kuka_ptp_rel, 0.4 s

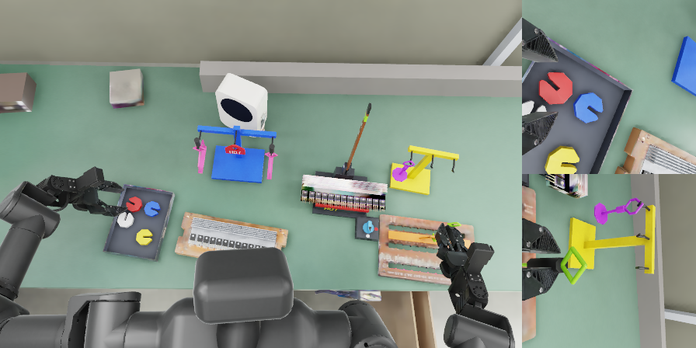R joints 56 -26 -50 -121 -47 22 16, 300 -572 159, 86 -10 -49, -11 -99 0, 17. L joints -7 70 -20 -87 18 7 -63, 404 397 71, 18 -53 -83, -95 -31 0, 60. Camera 0 -30 1278, 38 -1 -92, 1 -100 1

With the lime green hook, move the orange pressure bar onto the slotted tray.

R: PTP_REL {A1 -0.95, A2 0.05, A3 2.13, A4 2.15, A5 1.61, A6 -1.96, A7 0.41}
R: GRIP(0.0)
L: GRIP(61.3)
